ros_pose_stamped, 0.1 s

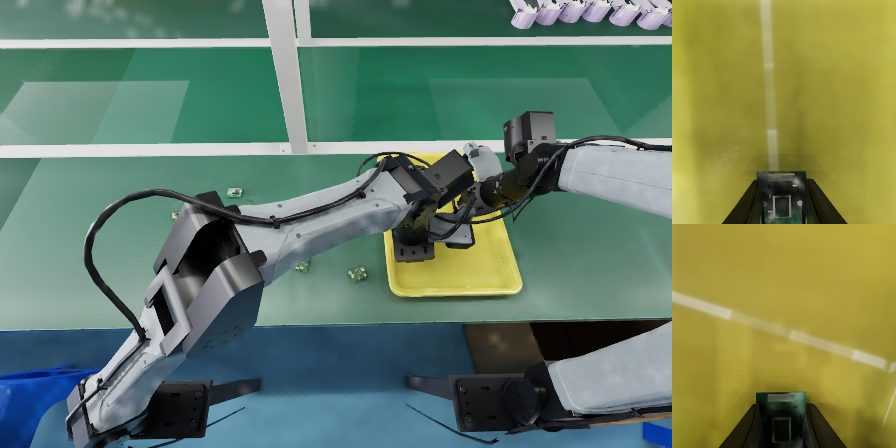R 371 -299 19, 32 12 -94, 32 -95 -1, 22. L 266 -169 25, 2 -32 -95, -100 2 -3, 22. Camera 57 -5 552, 45 -1 -89, -2 -100 1
right_pose: {position: {x: 0.3707, y: -0.2986, z: 0.0190}, orientation: {x: -0.972, y: -0.159, z: -0.169, w: 0.033}}
right_gripper: {position: 0.0216}
left_pose: {position: {x: 0.2660, y: -0.1694, z: 0.0251}, orientation: {x: 0.687, y: -0.708, z: 0.125, w: 0.107}}
left_gripper: {position: 0.0216}

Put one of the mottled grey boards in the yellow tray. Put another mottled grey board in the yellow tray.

right_pose: {position: {x: 0.3793, y: -0.2911, z: 0.0268}, orientation: {x: -0.964, y: -0.167, z: -0.201, w: 0.042}}
right_gripper: {position: 0.0000}
left_pose: {position: {x: 0.2642, y: -0.1741, z: 0.0190}, orientation: {x: 0.671, y: -0.720, z: 0.124, w: 0.127}}
left_gripper: {position: 0.0000}
